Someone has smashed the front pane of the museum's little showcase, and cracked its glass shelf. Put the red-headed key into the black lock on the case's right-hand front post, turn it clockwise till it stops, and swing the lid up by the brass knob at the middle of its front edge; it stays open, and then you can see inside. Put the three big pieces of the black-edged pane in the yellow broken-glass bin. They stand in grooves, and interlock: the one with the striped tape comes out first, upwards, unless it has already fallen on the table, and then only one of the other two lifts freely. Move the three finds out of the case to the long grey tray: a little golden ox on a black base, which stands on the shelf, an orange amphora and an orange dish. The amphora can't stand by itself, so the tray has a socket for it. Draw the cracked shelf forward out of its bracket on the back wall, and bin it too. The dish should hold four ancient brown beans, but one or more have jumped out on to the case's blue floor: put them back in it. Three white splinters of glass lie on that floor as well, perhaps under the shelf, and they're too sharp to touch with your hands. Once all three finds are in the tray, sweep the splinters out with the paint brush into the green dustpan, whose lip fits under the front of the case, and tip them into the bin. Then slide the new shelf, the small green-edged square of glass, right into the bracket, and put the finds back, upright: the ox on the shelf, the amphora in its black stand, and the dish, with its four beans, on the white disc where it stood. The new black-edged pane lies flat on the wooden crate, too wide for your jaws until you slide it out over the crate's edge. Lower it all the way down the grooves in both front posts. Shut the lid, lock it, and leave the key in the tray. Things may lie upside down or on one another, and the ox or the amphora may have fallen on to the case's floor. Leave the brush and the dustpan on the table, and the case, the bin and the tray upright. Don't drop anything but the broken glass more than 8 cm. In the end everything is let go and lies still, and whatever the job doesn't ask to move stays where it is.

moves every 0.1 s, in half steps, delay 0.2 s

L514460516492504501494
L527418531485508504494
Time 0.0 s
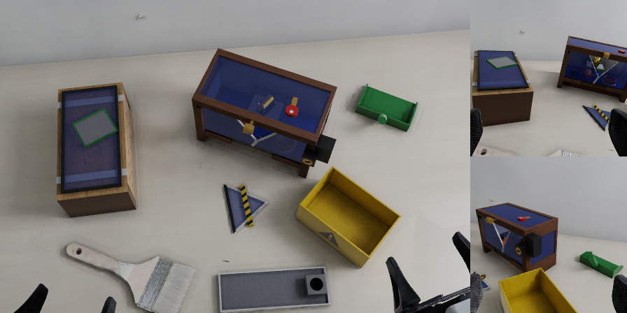C564 R568685304466510594594497534100 L447688289521515597597485481100

L541384551483512504491
L551376564483514504494
L558392577483512504491
L562406583483510504493
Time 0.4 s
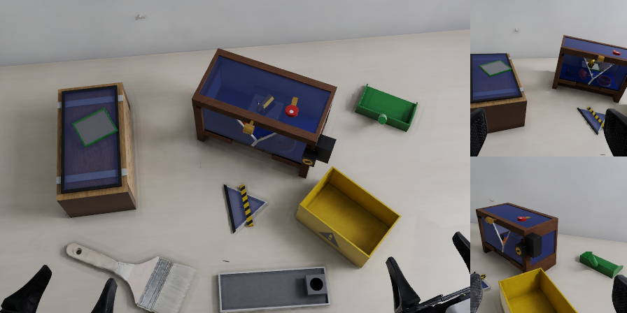C564 R568685304466510594594497534100 L451677295524524594597486479091

L560428579485508504491
L555444572487506505494
L549454568489504505500
L535468548494502503500
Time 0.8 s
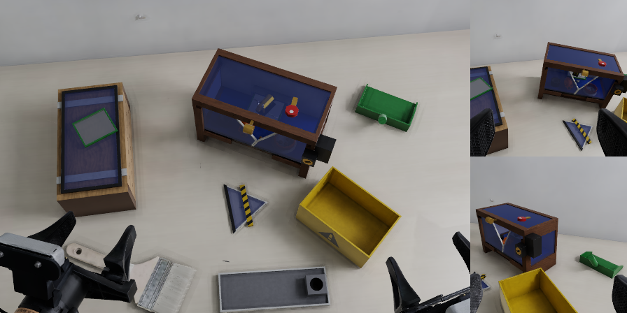C564 R568685304466510594594497534100 L461663308529534590596487474080

L537474548494502503494
L544478555492502503494
L551472564492504503500
L539478548
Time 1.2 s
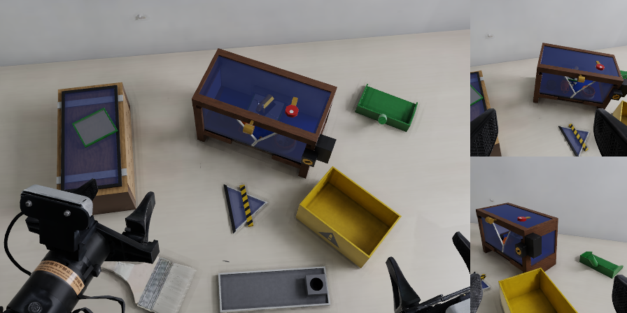C564 R568685304466510594594497534100 L467659317529540587596489473075

L541484547496502502494
L551488554494504501494
L560490563494504503500
L543490547
